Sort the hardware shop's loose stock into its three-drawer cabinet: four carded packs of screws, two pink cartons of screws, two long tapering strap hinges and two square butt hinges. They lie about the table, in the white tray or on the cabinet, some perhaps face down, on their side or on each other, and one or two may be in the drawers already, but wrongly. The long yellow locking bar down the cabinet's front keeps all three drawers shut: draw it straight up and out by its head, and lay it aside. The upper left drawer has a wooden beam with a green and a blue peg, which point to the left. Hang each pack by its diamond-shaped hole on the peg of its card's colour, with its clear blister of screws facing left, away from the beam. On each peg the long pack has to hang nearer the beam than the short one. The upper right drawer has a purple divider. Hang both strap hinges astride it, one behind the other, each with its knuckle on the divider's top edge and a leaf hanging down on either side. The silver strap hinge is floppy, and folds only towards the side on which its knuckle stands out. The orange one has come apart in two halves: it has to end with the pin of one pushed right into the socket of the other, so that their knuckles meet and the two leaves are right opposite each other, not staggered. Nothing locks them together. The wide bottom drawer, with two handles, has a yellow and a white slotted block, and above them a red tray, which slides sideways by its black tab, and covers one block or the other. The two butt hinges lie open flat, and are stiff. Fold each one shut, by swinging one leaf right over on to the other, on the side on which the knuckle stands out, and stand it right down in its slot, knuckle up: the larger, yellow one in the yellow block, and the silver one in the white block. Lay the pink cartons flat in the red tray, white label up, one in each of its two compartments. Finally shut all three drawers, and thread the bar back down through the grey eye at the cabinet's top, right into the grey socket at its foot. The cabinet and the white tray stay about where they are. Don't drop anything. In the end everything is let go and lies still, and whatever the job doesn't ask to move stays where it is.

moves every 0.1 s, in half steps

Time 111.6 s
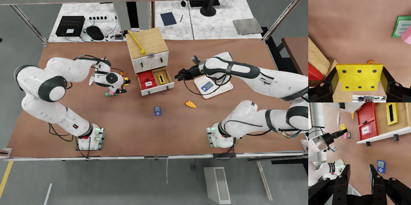C566 R536720396423564504564576509040e654638305 L432771420501588547400504494073e375633333

R474458474524474514500 L586444470522530498490
R474456474524472514500 L588444470524530498490
R474456472524472512500 L590442470524532498490
R474456474522472512500 L590442474524530498490
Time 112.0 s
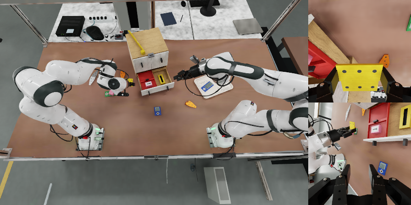C566 R533715392420560501558576527040e657640305 L443766414508584554401503510073e375632329

R470456476522474512500 L594440476524530498490
R468458478522474512500 L598440476526532498490
R466458480522474512500 L598440478524532498490
R460462482520476512500 L600440476524532496490
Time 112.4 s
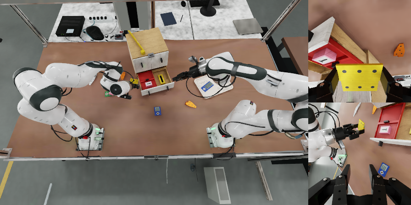C566 R530711387419558498551574544040e660641305 L455760409516579560404499526073e375632326

R454468486520476512500e492492526 L602440474524532496490
R450472488518478512500e484488530 L600442474524530496490
R432494494512484508500 L602442472522532496490
R416516500508490506500 L604440472522532496490
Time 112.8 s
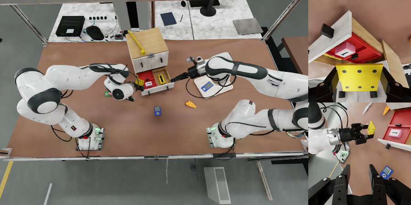C566 R526708383416554494542572555040e660640307 L467754405524573564409494541073e376632324

R402536506504494502500 L602440472522532494490
R418538518 L602440472522532494490
R438532526 L604442468522534496490
R458518530 L604446468520532496490
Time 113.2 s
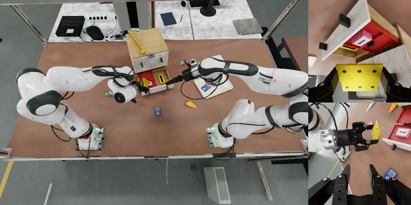C566 R518713381416554492540572557040e655638313 L479747401534567566417489554073e377632323

R470504530 L606446466520534496490
R476498526 L608450468520534496490
R478498524 L604454470518534498490
R480502520 L584468478514526498490
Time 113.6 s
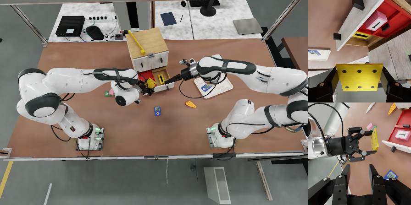C566 R516712383416553493541571557040e652637314 L490740396544560567426483565073e378632322

R482506514 L578478480510522498490
R488508508 L570486484508520500490
R494504504 L570488486508520500490
L566490486508518500490
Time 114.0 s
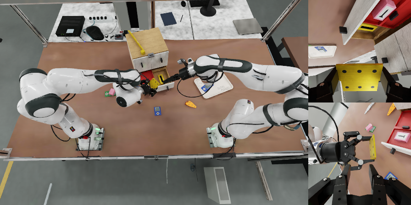C566 R514713385416554493542571557040e649636316 L496736394549557566430480569073e378632322

R504496498 L562492488506518500490
R506494496 L558494488506516500490
R506494496 L554496490504514500490
R506494496 L552496490504514500490
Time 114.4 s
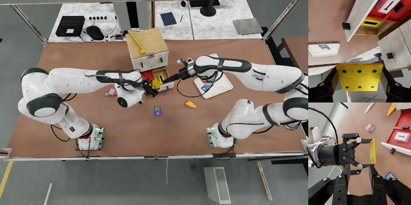C566 R514713385416555493542571557040e649636317 L499735392552555565434478571073e379632323

R506494496 L552496490504514500490
R506494496 L550498490504514500490
R506494496 L544500492502512498490
R506496496 L540502492500510498490
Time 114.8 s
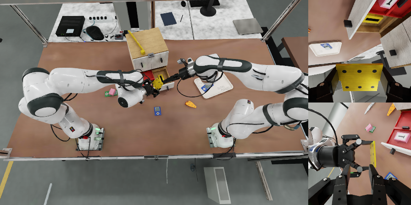C566 R514713385416554493542571557040e649636317 L502734392553554565436476573073e380632323

R506496496 L536504494500508498490
R506498496 L534504494498508498490
R506502496 L534504494498508498490
R506504496 L534504494498508498490
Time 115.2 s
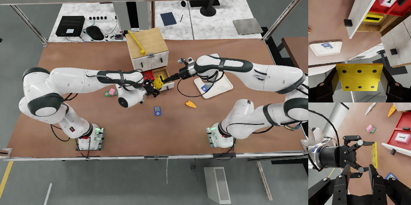C566 R514712385416554493541571557040e650636316 L503733392554554565437475574073e381632324

R504506496 L530506494498506498490
R504504496 L522506496
R502502498 L510506498
hold
